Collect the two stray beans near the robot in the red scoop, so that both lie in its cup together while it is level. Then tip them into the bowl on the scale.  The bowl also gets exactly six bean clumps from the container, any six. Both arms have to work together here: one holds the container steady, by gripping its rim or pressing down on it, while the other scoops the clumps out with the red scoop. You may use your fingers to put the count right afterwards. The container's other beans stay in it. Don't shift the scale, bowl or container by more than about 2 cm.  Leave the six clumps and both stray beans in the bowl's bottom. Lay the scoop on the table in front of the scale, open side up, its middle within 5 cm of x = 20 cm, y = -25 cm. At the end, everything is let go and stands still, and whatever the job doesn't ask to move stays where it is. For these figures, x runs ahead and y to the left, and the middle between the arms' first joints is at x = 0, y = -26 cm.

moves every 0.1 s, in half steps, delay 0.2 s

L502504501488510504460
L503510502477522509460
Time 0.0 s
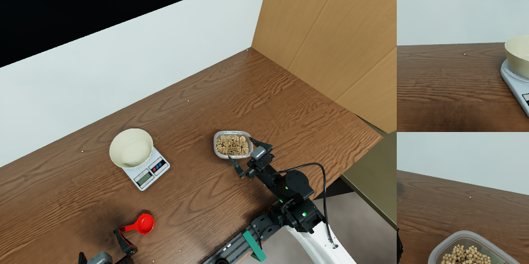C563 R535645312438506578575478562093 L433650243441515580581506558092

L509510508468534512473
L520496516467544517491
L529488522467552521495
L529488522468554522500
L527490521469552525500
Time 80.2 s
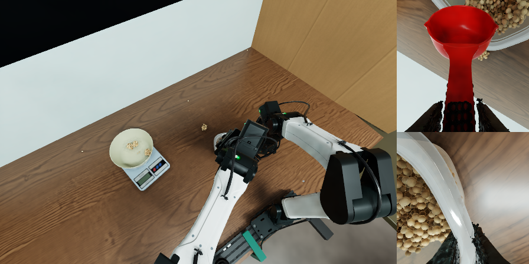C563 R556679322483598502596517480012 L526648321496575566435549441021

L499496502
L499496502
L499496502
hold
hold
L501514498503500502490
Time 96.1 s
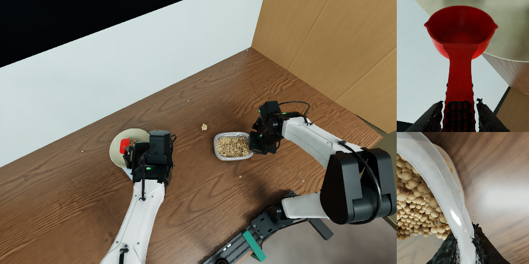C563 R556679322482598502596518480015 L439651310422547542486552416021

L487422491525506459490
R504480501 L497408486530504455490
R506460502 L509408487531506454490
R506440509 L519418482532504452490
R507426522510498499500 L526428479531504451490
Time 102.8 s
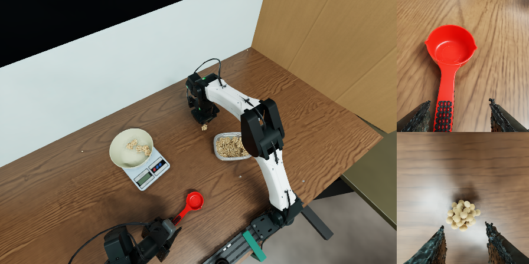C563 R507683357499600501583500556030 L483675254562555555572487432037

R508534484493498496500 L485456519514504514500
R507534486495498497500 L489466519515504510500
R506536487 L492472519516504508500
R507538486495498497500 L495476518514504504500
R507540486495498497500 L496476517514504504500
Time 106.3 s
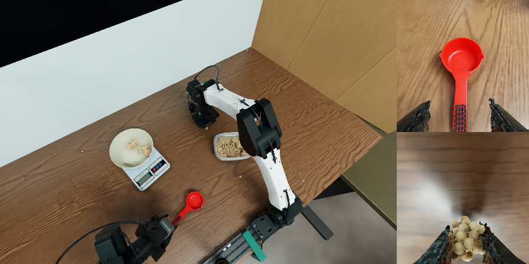C563 R509689354502600497583500556022 L480667256558557558571498430037

R487424520508500506500
R469426506509500508500
R450424495512500515500
R432426483512502518500
R424418478513502521500
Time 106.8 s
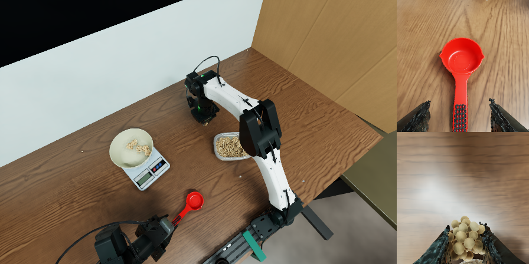C563 R507680355502600497582500557022 L480667256558557558571498430037

R420408480516504523500
R420400480517506526500
R420400480517506526500
R419400477515506527500
R417404476515506527500
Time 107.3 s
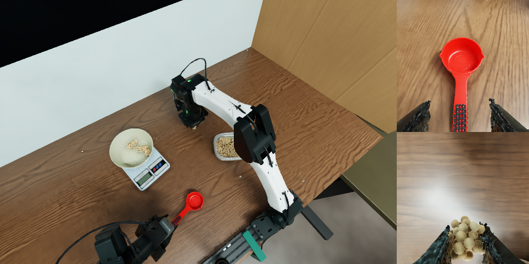C563 R494676348497600499581503558022 L480667256558557558571498430037

R417406476515506527500
R415408476517508528500
R415408476517508528500
R416412475515506527500
R415412476514506529500
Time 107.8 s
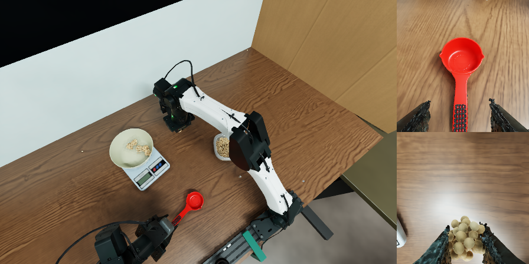C563 R479670341488599504581508559022 L480667256558557558571498430037

R413422475513506528500
R415434472511506527500
R416450470510506524500
R419468470508506520500
R419480470507506519500
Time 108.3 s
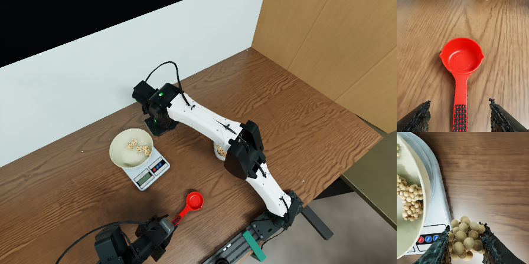C563 R462661334475596511579514559022 L480667256558557558571498430037

R420486473507508519500
R423492475507508519500
R426496477509508518500
R434510480509508518500
R442522483510508517500
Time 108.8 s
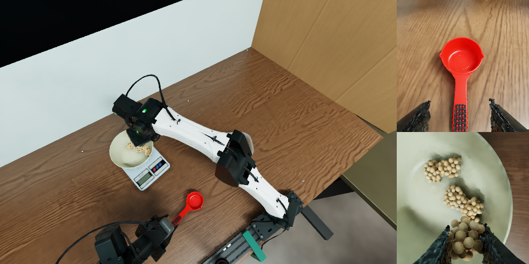C563 R446662325464592513577521560022 L480667256558557558571498430037

R465544484506508509500
R482544491506508506500
R489536498506506506500
R498512503505506503500
R498498506506506506500
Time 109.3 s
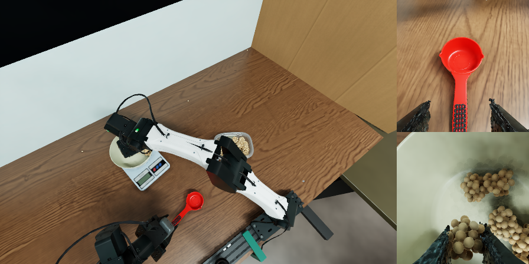C563 R434672321455587518575527560022 L480667256558557558571497430037

R496494507506504509500
R501498503506504506500
R499486504506504506500
R495476504506504509500
R494472506506504509500
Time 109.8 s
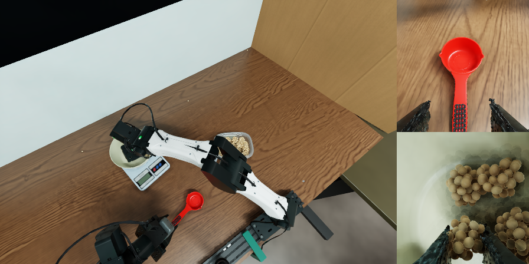C563 R434680320454587518575527560022 L480667256558557558571497430037

R498480503504504508500
R499486502504504505500
R502488501
R503488499
R503488499
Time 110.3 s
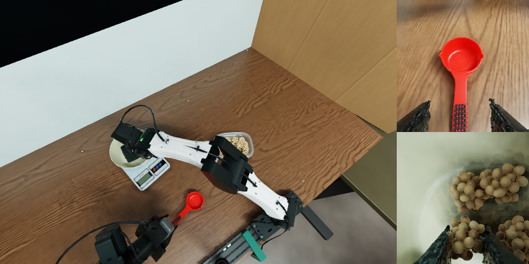C563 R433680321451585521575528560022 L480667256558557558571497430037

R501488498
R501488498
R501488498
R500488500
R500488500
R498488499
R498488499
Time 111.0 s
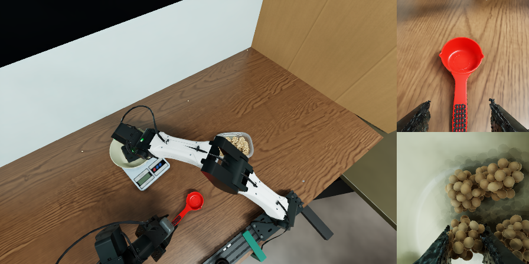C563 R434681321452585522575528560022 L480667256558557558571497430037

R498486499
R497488501
R497488501
R498488503
R498488503
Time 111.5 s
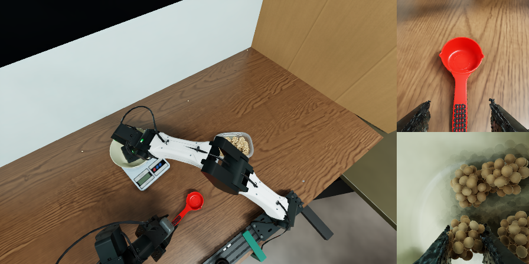C563 R434680320452585522576528559022 L480667256558557558571497430037

R498490503
R498490503
R498490503
R498490503501500503514
R498490503501500503509
R498492503
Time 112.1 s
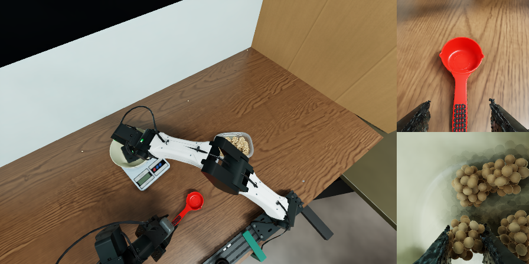C563 R434680320452585522576528559026 L480667256558557558571497430037

R499496502
hold
hold
hold
R502482501
R503464499
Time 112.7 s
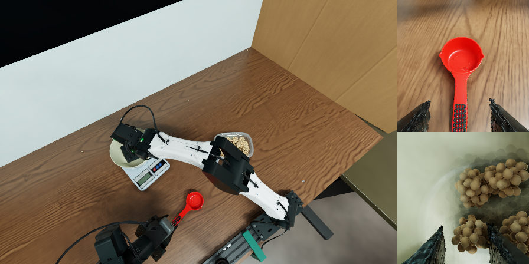C563 R433679320451584522575529559031 L480667256558557558571497430037

R507438497
R504414498
R509398497511492502500
R516398494518486498500
R528410490524480492500
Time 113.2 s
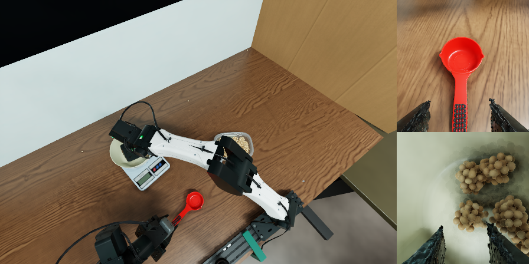C563 R437670319453586521576527559031 L480667256558557558571498430037

R537424484528478487500
R546446478527476485500
R553472478524478482500
R551496481521482480500
R536512490515488481500
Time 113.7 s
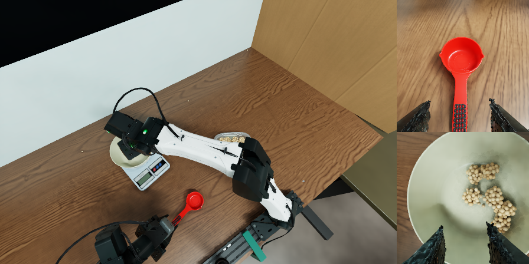C563 R443653316452584526570518569031 L480667256558557558571498430037

R530516491514490483500
R531516490513490485500
R531514490512490486500
R524508492511492491500
R521508495511492491500
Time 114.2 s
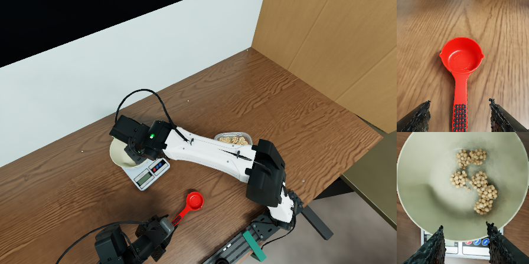C563 R450652313456585529565508575031 L480667256558557558571498430037

R520510492509494489500
R520512492509494489500
R519512493509494489500
R514512497508494491500
R508512498507496493500
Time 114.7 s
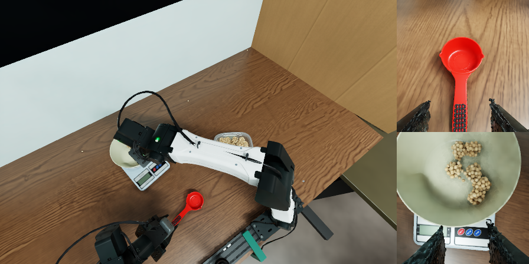C563 R454651312458585530563504578031 L480667256558557558571498430037

R506512499504496493500
R504514498504498493500
R503514499503498495500
R503514499503498495500
R503512499
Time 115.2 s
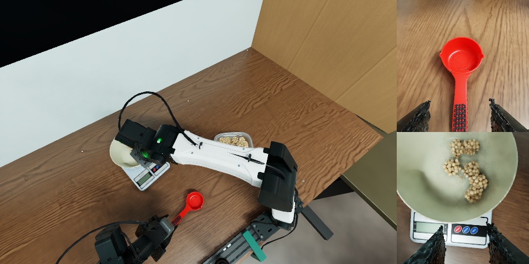C563 R455651311458585531562502579031 L480667256558557558571498430037

R503508499
R502508501
R500504500
hold
hold
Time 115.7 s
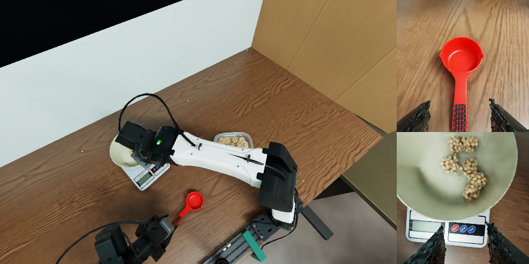C563 R455652311459585532561499579031 L480667256558557558571498430037

hold
hold
hold
hold
hold
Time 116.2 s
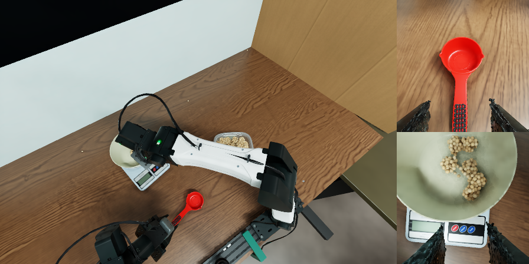C563 R455652311459585532561499579031 L480667256558557558571498430037

hold
hold
hold
hold
hold
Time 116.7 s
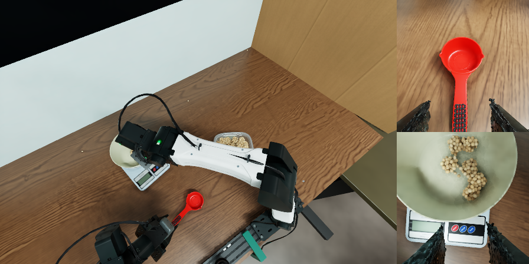C563 R455652311459585532561499579031 L480667256558557558571498430037

hold
hold
hold
hold
hold
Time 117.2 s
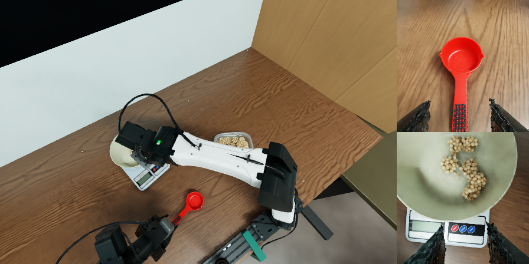C563 R455652311459585532561499579031 L480667256558557558571498430037

done
